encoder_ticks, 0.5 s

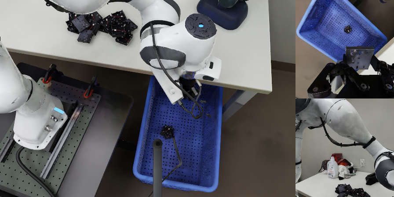R joints -37 11 -32 -130 11 142 -33, 201 -500 120, 3 -2 -100, 70 71 0, 58. Camera -152 -481 831, 37 12 -92, 30 -95 0
1632,2170,1687,564,2172,3661,1676,58

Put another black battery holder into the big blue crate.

1630,2204,1687,597,2173,3637,1718,18
